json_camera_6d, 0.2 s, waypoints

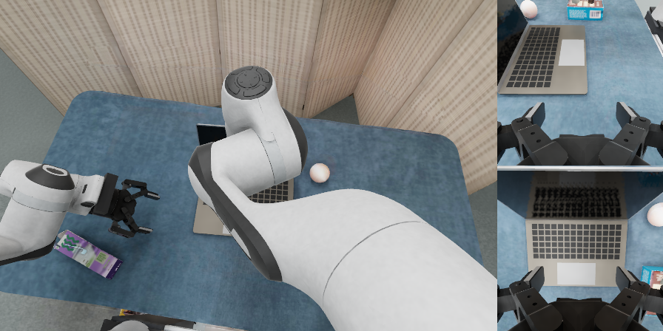R 3 -3 724, 1 36 93, 100 7 -4, 85. L -259 131 797, 76 34 55, -8 90 -44, 85. Camera 897, 0 -44 -90
{"right": {"position": [0.003, -0.003, 0.724], "rotation": [0.074, -0.932, 0.355, 0.997, 0.066, -0.036], "gripper": 0.085}, "left": {"position": [-0.259, 0.131, 0.797], "rotation": [0.643, -0.290, -0.709, -0.077, 0.896, -0.437], "gripper": 0.085}}

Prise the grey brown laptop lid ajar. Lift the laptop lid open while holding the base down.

{"done": true}
